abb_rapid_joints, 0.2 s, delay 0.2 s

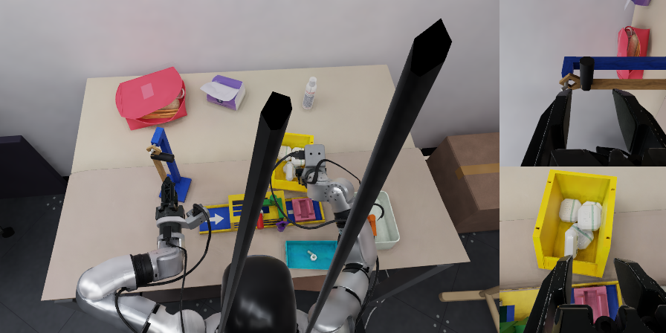R joints -72 -46 22 19 100 64 -56, 418 -166 149, 66 -2 -75, -3 -100 0, 37. L joints -98 86 -92 -48 -49 68 54, 343 186 237, 100 4 2, 2 0 -100, 37. Camera -49 21 1004, 49 -3 -87, -5 -100 1
T_ROB_R: MoveAbsJ [-72.2,-46.2,22.3,19.2,99.6,64.4,-55.6], vmax, fine, tool0;
T_ROB_R: g_MoveTo 37.1;
T_ROB_L: MoveAbsJ [-97.6,85.9,-92.4,-48.1,-48.8,67.9,53.8], vmax, fine, tool0;
T_ROB_L: g_MoveTo 37.2;

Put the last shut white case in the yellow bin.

Stop;
